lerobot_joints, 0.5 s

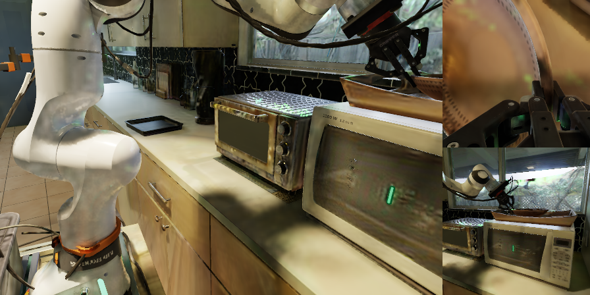R joints 49 4 -63 -99 -28 129 -39, 663 -226 618, 35 -53 -77, -49 60 -63, 13. Camera 20 -596 685, 42 84 -34, 90 -44 0
{"j1.pos": 48.9, "j2.pos": 4.2, "j3.pos": -62.7, "j4.pos": -98.5, "j5.pos": -28.1, "j6.pos": 129.1, "j7.pos": -38.6, "grip.pos": 14}

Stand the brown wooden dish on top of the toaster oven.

{"j1.pos": 49.6, "j2.pos": 2.8, "j3.pos": -62.4, "j4.pos": -89.6, "j5.pos": -28.3, "j6.pos": 123.5, "j7.pos": -40.5, "grip.pos": 0}
